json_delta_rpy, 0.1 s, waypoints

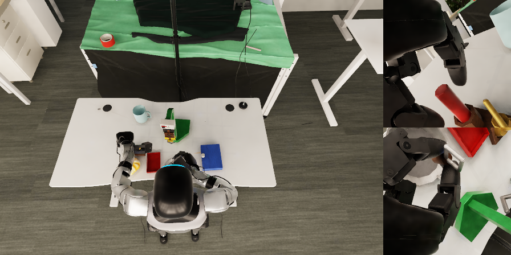R 259 26 91, 14 85 -51, 99 -16 0, 15, tips 4 74 128, 2 95 125, -44 44 62. L 370 275 79, 1 35 -94, -100 1 0, 44, tips 15 -55 131, 13 -106 135, -33 -36 59. Camera -162 -46 1157, 50 -2 -86, -5 -100 0

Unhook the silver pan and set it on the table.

{"right": {"position": {"x": -0.8, "y": 0.6, "z": -0.3}, "rotation": {"roll": -0.4, "pitch": 0.0, "yaw": 0.2}, "grip": 0.41}, "left": {"position": {"x": 0.0, "y": -0.3, "z": -0.1}, "rotation": {"roll": -0.5, "pitch": 0.4, "yaw": 0.2}, "grip": 0.00, "thumb": {"thumb_x": 1.4, "thumb_y": -7.1, "thumb_z": -1.4}, "index": {"index_x": 1.5, "index_y": 6.8, "index_z": -1.2}}}
